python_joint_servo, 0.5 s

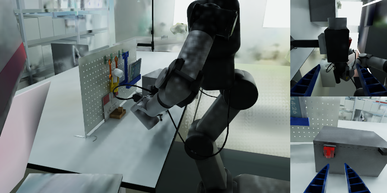R joints 15 -58 77 -103 88 92 39, 178 -356 126, 95 -25 -16, -23 -96 15, 30. L joints -21 46 -59 -81 -21 -58 -44, 216 -5 155, -4 -100 1, 3 1 100, 73. Camera -49 1175 575, 27 -90 -34, -96 -29 0
right.servo_j([0.257, -1.016, 1.347, -1.803, 1.542, 1.613, 0.687])
right.gripper.move(0.030)
left.servo_j([-0.360, 0.806, -1.031, -1.418, -0.363, -1.009, -0.776])
left.gripper.move(0.073)

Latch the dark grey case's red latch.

right.servo_j([0.240, -0.920, 1.286, -1.745, 1.577, 1.588, 0.803])
